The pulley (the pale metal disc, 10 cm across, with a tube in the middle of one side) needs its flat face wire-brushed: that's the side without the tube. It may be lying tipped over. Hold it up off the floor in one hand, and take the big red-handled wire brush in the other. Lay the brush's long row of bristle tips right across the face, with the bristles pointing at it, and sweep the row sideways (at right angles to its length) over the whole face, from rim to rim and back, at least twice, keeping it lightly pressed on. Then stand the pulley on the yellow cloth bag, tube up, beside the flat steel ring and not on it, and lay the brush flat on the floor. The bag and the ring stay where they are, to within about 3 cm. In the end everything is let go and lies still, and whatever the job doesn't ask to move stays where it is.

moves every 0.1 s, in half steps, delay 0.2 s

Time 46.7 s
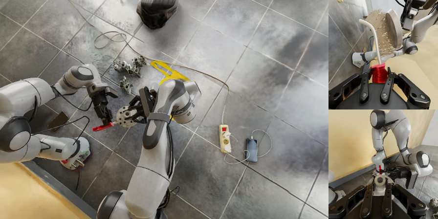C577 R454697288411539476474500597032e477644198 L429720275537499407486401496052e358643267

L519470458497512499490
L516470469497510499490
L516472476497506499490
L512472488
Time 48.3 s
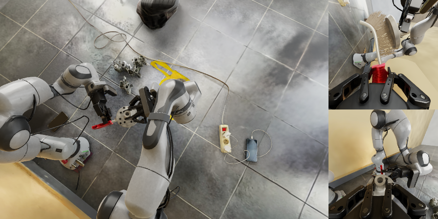C577 R454697288411540476474500597032e477644198 L427720283546499411487401495052e356643268

L500472523497488499490
L505472511497494499490
L508472502
L514472489497502499490
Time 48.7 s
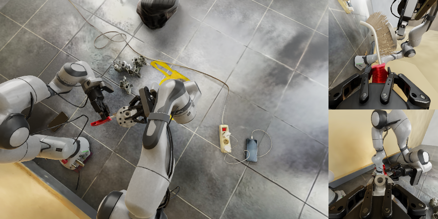C577 R454698288411540476474500597032e477644198 L425720286549499413487401494052e356643268

L518472480497506499490
L525472464497510499490
L529472452497516499490
L531472444497518499490
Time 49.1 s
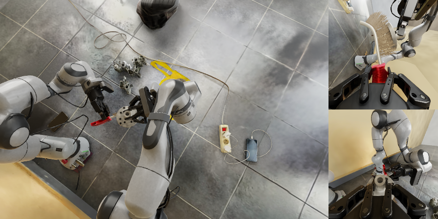C577 R454698288411540476474500597032e477644198 L426720284547499412487401495052e356643268

L529472440497518499490
L529472443497518499490
L525472445497518499490
L523472449497516499490
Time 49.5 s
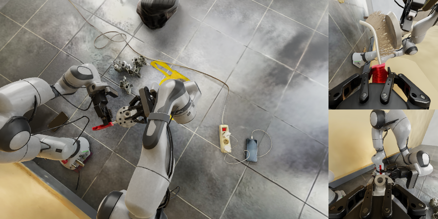C577 R454698288411540476474500597032e477644198 L429720277538499408487401496052e358643267

L520472455497514499490
L517472466499510498490
L513472476499506498490
L510472489497500499490
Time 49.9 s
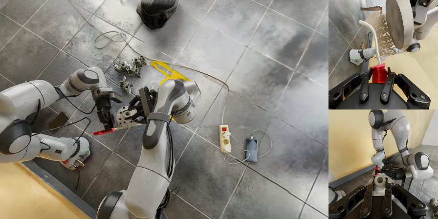C577 R454698288411540476474500597032e477644198 L431720270530499405487401497052e359643266

L509472499
L506472513496492498490
L503472524496488498490
L499472538496484498490
L495472550496480498490
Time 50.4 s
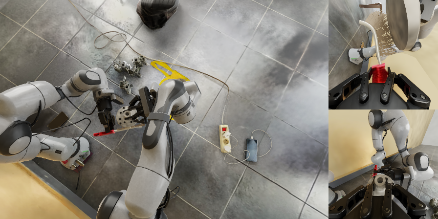C577 R454698288411540476474500597032e477644198 L431719270530499405487401497052e359643266

L493472558496476498490
L491472562496474498490
L488472561498474497490
L489472558498476497490
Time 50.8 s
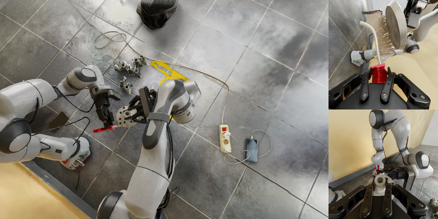C577 R454697288411540476474500597032e477644198 L429719277538499408488401496052e358643267

L490472548498480497490
L493472542498482497490
L495472531498486497490
L500472523498488497490
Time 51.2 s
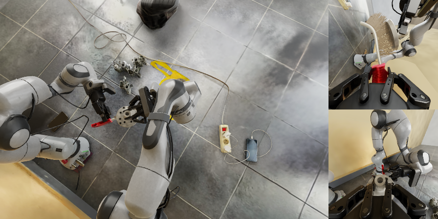C577 R454697288411540476474500597032e477644198 L426719285547499412488401495052e356643268

L500494512498492497490
L499510503498494497490
L499524498
L496534498
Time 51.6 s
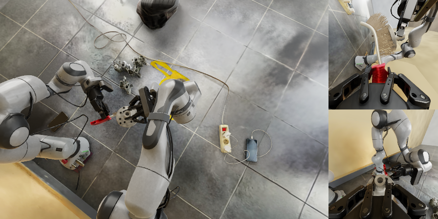C577 R454698288411540476474500597032e477644198 L425720287550499414487401494052e355643269

L495536499
L495534499
L496528500
L496524500
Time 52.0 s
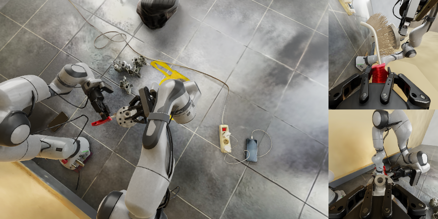C577 R454698288411540476474500597032e477644198 L425725286551498414487401495052e356644271

L496522500
L495522499
L495520499
L496514500
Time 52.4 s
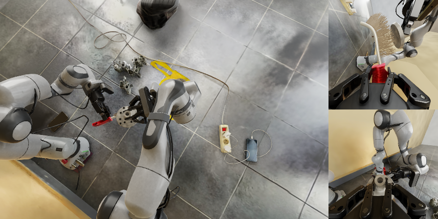C577 R454698288411540476474500597032e477644198 L424727286551497414487401495052e356644273

L497510499
L497506499
L497504499
hold
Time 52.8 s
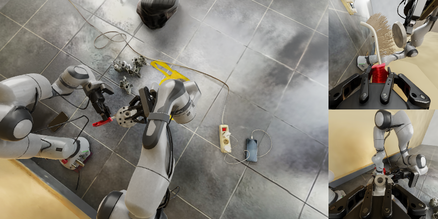C577 R454698288411540476474500597032e477644198 L424729286551497414486401495052e356645274

hold
hold
hold
hold
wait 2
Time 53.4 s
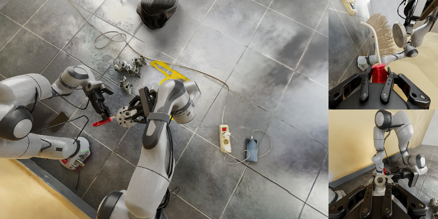C577 R454698288411540476474500597032e477644198 L423729286552497415487401495052e356645275

hold
R512504512500506496490 L485508521509502504490
R525510522502512492490 L466516544518502506490
R530512526501516490490 L460516554520502506490
R536528532501516490490 L454516570529502508490
R539540533498516489490 L448518576532504511490
R536550532498514489490 L449520573534504510490
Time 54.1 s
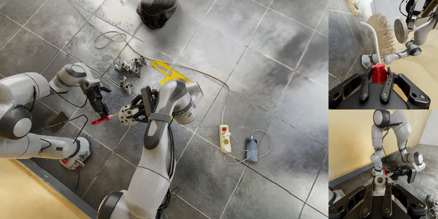C577 R457699291411542481479499598032e478645198 L418733292551506414490401487052e355645275

R536556532498512492490 L445518575534506510490
R535558530497512495490 L442520575532506511490
R536558529497510495490 L442522577532506511490
R531548521500508496490 L456514562523504507490
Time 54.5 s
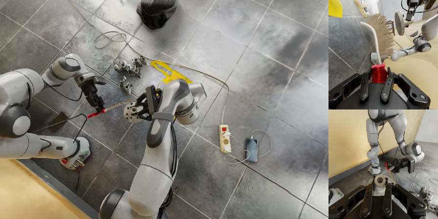C577 R461705296412545487485500599032e479645200 L410737302549523416494405471052e354645275

R532546522500508496490 L454514563522506505490
R535546523501508495490 L451518565521508508490
R537550527500508493490 L443524572524508509490
R531542521500506496490 L456520562518506506490
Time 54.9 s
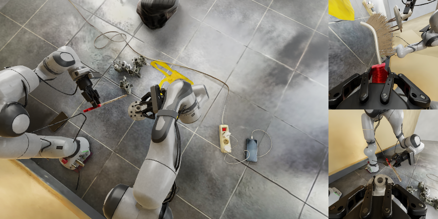C577 R465711299412546490489500599032e481646202 L402740310545536418497409458052e352645275

R534544521500506496490 L453522566515506505490
R536544525500506496490 L449526571515508505490
R541548529501508495490 L442530577518508506490
R536540525501506495490 L454524567512508504490
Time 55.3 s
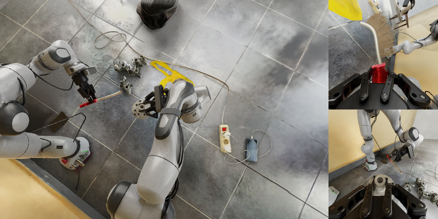C577 R469717302412547494493501600032e483648205 L394744318541547422499414448052e352645276

R537540527501506495490 L453522568512508504490
R540542527500506496490 L449526571513508506490
R542546531500506496490 L443530579516510507490
R536538525500504496490 L453524566512508504490
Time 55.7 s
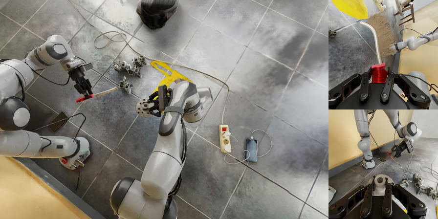C577 R473723306413549497497500600032e485649208 L386747327537555425500419441052e351646280

R537540527500504496490 L452524567512508504490
R540540527501506495490 L448526569512508504490
R545544531501508495490 L442528577515510505490
R538536524500506496490 L452524564512508504490
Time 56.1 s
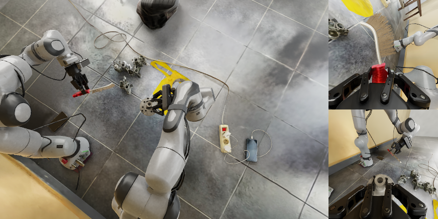C577 R478729310413550501501500600032e488651211 L377751337532563429499425434052e350648284

R539538526500506496490 L452524567512508504490
R540540527500506496490 L446526570512510504490
R543544532501506495490 L439530577513512506490
R536536525501506497490 L451526565510508505490
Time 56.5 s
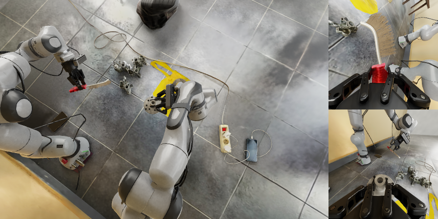C577 R482734313414551504504500600032e490653214 L371754344528568433498430428052e349649287

R537538527501506497490 L450526568509508504490
R540538527501506497490 L446528570510510505490
R543542532501508497490 L439532577513512506490
R535534528501506497490 L452526564509510504490
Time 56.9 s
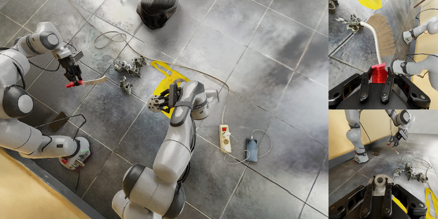C577 R487739316415552506508500600032e492656217 L363757353524574437497436424052e348651291

R536534529501508497490 L451528565509510504490
R538536531501508497490 L445530568511512503490
R542538535501510497490 L436532576512514504490
R536532529502508499490 L450528563509510504490
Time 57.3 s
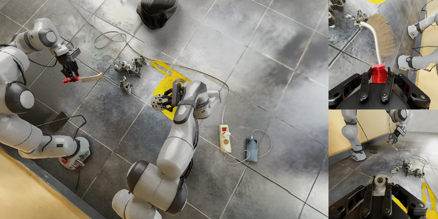C577 R492745320416554510512500599032e495659220 L354761363518579442493442419052e347654295

R536534529502510499490 L448528564509510504490
R538536531502510499490 L445532568512512504490
R541538536502512499490 L438534575515516505490
R533530531503510501490 L450528563509512504490
